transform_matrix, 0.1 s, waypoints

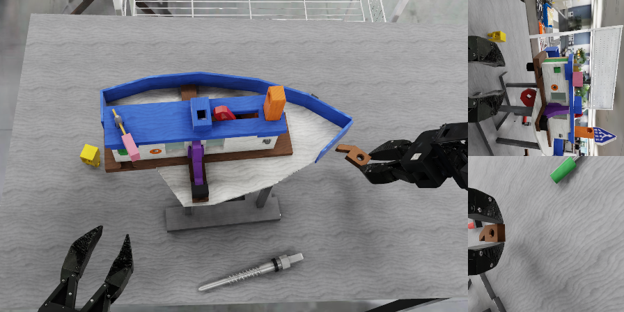R 487 -333 57, 33 37 -87, -75 66 1, 28. L 345 110 142, 92 -36 -14, -36 -93 0, 36. Camera 153 3 867, 40 -10 -91, -6 -99 8
right matrix: -0.580 -0.747 0.325 0.487 -0.647 0.665 0.374 -0.333 -0.495 0.006 -0.869 0.057; gripper: 0.028
left matrix: 0.133 -0.364 0.922 0.345 -0.054 -0.931 -0.360 0.110 0.990 -0.002 -0.143 0.142; gripper: 0.036

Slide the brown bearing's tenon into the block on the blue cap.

right matrix: -0.579 -0.744 0.333 0.492 -0.642 0.668 0.375 -0.334 -0.502 0.003 -0.865 0.073; gripper: 0.000
left matrix: 0.160 -0.381 0.911 0.346 -0.077 -0.925 -0.373 0.108 0.984 -0.011 -0.178 0.144
